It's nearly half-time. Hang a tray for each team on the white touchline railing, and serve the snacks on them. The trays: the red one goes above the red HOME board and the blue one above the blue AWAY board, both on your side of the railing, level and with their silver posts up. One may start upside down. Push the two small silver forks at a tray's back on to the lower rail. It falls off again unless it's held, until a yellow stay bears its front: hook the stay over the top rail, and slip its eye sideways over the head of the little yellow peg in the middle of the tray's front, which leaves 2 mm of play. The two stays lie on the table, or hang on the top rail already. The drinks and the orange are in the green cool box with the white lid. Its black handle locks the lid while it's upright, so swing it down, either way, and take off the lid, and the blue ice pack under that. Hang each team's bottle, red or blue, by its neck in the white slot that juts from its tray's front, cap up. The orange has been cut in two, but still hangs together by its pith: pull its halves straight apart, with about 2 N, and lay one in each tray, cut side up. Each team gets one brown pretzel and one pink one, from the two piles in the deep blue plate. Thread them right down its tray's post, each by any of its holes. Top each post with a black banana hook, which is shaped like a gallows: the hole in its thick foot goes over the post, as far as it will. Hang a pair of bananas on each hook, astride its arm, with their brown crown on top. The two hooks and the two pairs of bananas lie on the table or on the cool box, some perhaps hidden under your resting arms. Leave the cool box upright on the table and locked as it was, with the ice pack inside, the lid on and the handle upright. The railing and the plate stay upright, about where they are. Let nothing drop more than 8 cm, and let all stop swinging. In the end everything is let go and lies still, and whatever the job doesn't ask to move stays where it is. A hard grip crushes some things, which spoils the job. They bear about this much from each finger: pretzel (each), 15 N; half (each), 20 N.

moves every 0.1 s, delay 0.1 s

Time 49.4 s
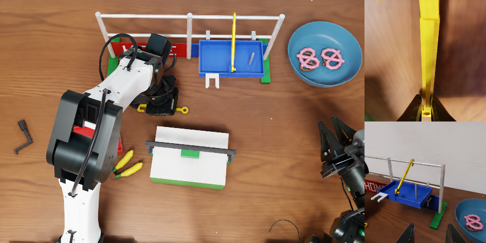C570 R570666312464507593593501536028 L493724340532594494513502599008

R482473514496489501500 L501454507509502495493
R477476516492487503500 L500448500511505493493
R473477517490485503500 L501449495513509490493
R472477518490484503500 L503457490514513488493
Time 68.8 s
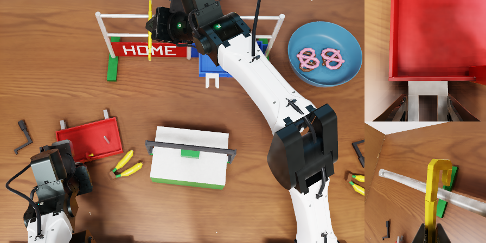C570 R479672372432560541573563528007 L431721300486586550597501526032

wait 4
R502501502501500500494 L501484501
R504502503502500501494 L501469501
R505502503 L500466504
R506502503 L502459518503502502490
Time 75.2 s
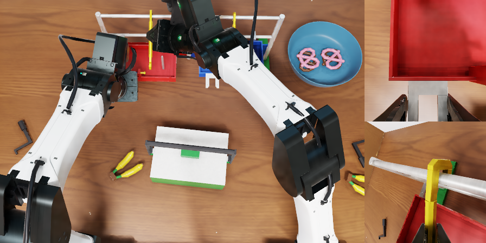C570 R479677369431559542572563529007 L464693346501589545600500498032

hold
L500500501
L500500502
R501501501505500500494 L501499504
R501503501509500500494 L501498505
R501505501512500499494 L501498505
R501505501513499498494 L501498505
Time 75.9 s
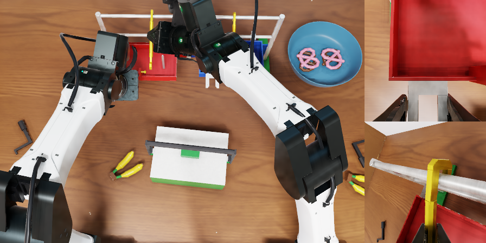C570 R480678369431556546571563531007 L464693347501590544600500498032

R501504501510499497494 L501499506
R500503501506499497494 L502498508
R500501501504499498494 L502499508
R499501501503499499494 L502499507
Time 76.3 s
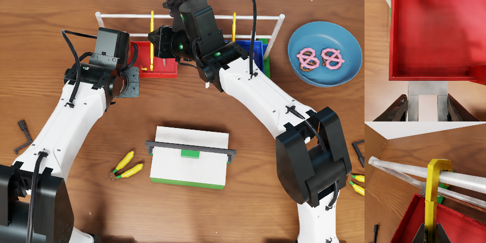C570 R480679369432553550572559536007 L464693349501589545600500498032

L501499504
L500499502
hold
hold
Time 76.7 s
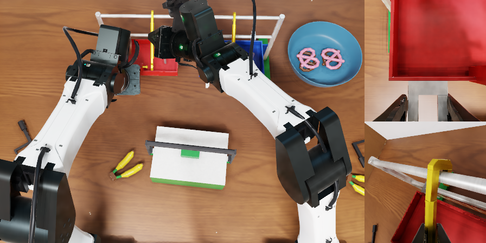C570 R480679370432552551572558538007 L465694351501589545600500498032

hold
hold
hold
hold
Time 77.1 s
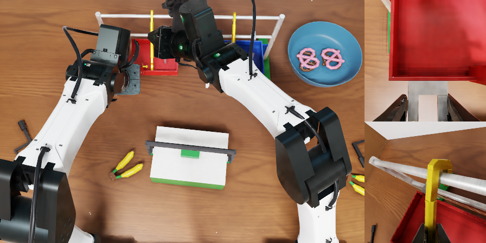C570 R480679370432552551572557538007 L465693351501589545600500498032

hold
R499500500501501500494
hold
R497500500
R496499500
R497498501
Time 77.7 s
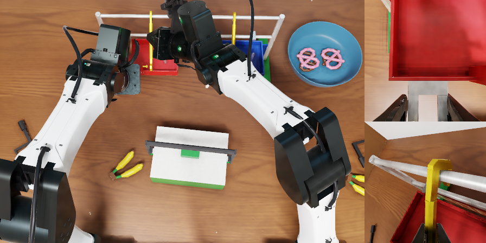C570 R479679369432552552573557539007 L465693351501590545600500498032

R497498501
R498498501
R498498501
R498498501
R498498501
R498498501
R498498501
R498498501
R498498501
R498498501
R499499502
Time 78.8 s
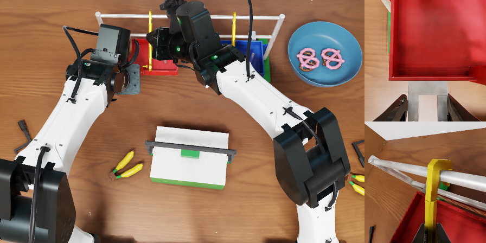C570 R479679369433552552573556538007 L465693351501590545600500498032

R499499502
R500499502
R500499502
R500499502
R500499502
hold
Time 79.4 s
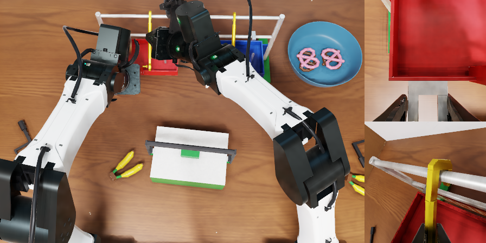C570 R479679369433552552573557538007 L465693351501590545600500498032

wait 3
R500499501501499501494
R501499502502498502494
R498499501502498502494
R494500497501497502494
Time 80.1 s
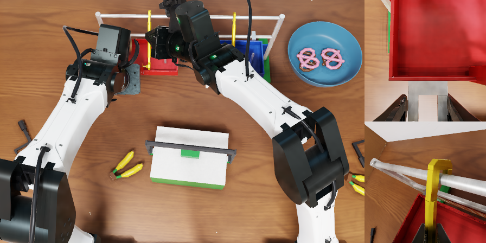C570 R478679370432551553573557538007 L465693351501590545600500498032

R494501496
R494501497
R492501497
R491500497
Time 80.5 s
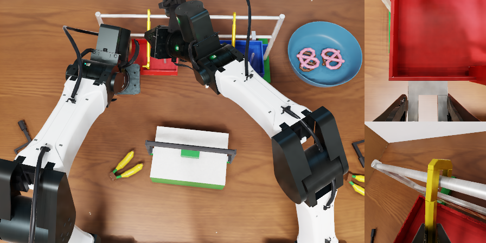C570 R478679370432550553572557539007 L464693351500589545600501498032

R489500497
R490501497
R491501497
R492501497
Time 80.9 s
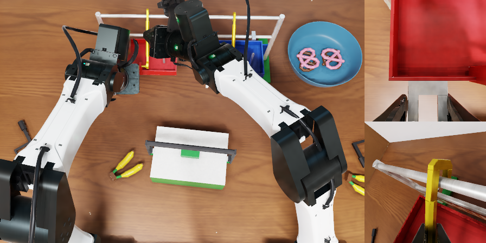C570 R477679370431550552572557540007 L464693351500589545600501498032

R492501497
R492501497
R493501497
R493501497 L502500500
R493501497 L502500500
R493501497
R493501497
R493501497
R493501497
R493501497
R493501497
R494501497
R494501497
R494501497
R494501497
R494501497
R494501497
R494501497
R497501497
R500501498
R503501498499500501494
R503501498
R503501497
R503501498
R503501498
R503501497
R503501497
R503501498
R503501497
R503501497
R503501497
R504501498
R502501499
R500500500
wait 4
R504500499
R508500499500501501494
R511500498
R514501498
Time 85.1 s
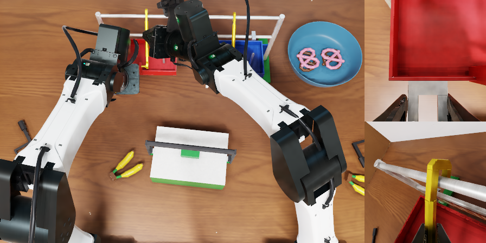C570 R477679370430549552570558541007 L464693351499590544600501499032

R514501498
R514501498499502498494
R515500498499502498494
R511500496
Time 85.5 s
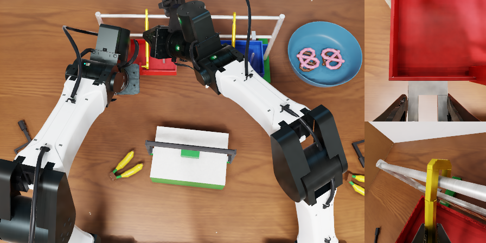C570 R477679370429547551569559541007 L464693351500590544600501499032

R507500494
R508500495
R508500496
R507500496
R507500496
R507500496
R507500496
R507500496
R507500496
R505500497 L498500500
R504499498 L497500500
R503498500 L497500500
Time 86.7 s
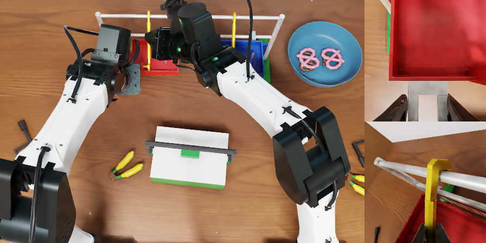C570 R478679369430549552570559539007 L465693351501590544600500498032

R502498500 L497500500
L497500500
L496500500
L497500500
L497500500
L497500500
L497500500
L497500500
L497500500
L498500500
hold
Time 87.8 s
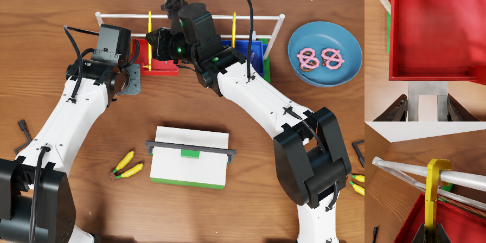C570 R479679369431549552571558539007 L465693351501590544600500498032

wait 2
R500498501
R500498502500501499494
R500498502
R499497502
R497497502
R496497502
R495497502
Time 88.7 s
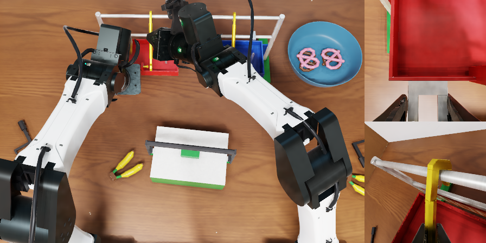C570 R479679369432550553572558539007 L465693351501590544600500498032

R494497502
R494497502
R494498502
R494497502
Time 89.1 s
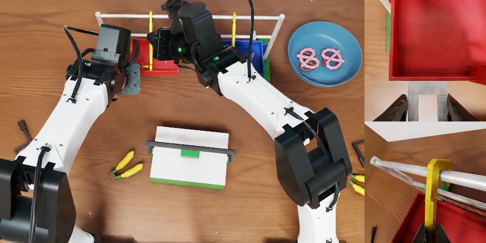C570 R479679369432551553572557538007 L465693351501590544600500498032

R494498502
R494498502
R494498502
R495498502
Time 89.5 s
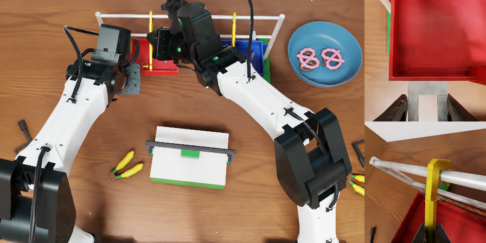C570 R479679369433551553573557538007 L465693351501590545600500498032

R495498502
R496498501
R496499501
R497499500
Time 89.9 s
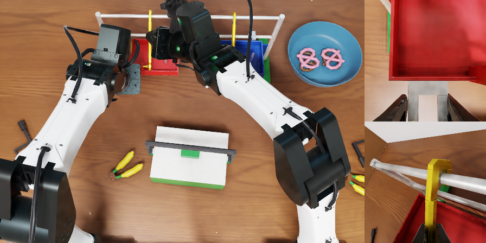C570 R479679370432551553573557537007 L465693351501590545600500498032

R498500500
R498500499
R498500499
R500501500499499501494
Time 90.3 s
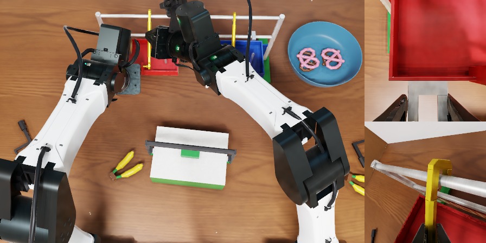C570 R478679370432550553573558538007 L465693351501590545600500498032

R500501501499498502494
R498501499
R495501497
R496501497
R495501497
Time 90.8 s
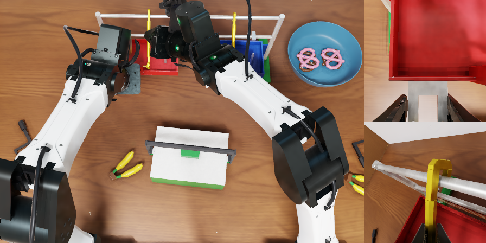C570 R478679370432550553572558538007 L465693351500589545600501498032

R494501497
R493501497
R492501497
R491501497
R491501497
R491501497
R492501497
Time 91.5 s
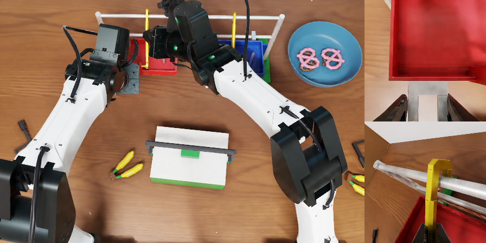C570 R477679370431550553572558539007 L464693351499589545600501498032

R493501497 L502500500
R493501497 L502500500
R493501497 L502500500
R493501497 L502500500
R493501497
R493501497
R493501497
R493501497
R493501497
R493501497
R493501497
R493501497
R493501497
R493501497
R493501497
R494502496
R495502495
R495503494
R495504493
R496504493
R496505493
R495504493
R495504493
R494504494
R494503495
R493503495
R493502496
R493502496
R493502497
R493502497
R493502497
R493502497
R493502497
R493502496
R493502497
R493502497
R493502497
R494502495
R495503494
R496504493
R497505492
R497506491
R497506490
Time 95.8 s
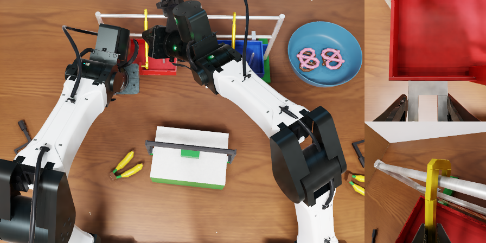C570 R477679370431550553572557540007 L464693351500590545600501499032

R497506490
R498506490
R498506491
R499506491
